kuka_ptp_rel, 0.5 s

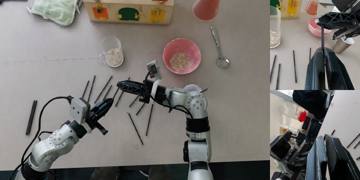R joints -56 -15 -1 21 99 72 -8, 331 55 192, 23 97 -9, 35 -17 -92, 2. L joints -13 56 7 -39 -91 42 9, 284 86 177, 71 -67 -23, -58 -73 35, 3. Camera 158 2 860, 23 2 -97, 4 -100 -1

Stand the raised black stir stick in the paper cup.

R: PTP_REL {A1 0.90, A2 -9.10, A3 -1.51, A4 -7.64, A5 -5.84, A6 1.24, A7 4.66}
R: GRIP(0.0)
L: PTP_REL {A1 7.65, A2 8.22, A3 10.40, A4 0.24, A5 -6.15, A6 4.38, A7 1.64}
L: GRIP(17.2)
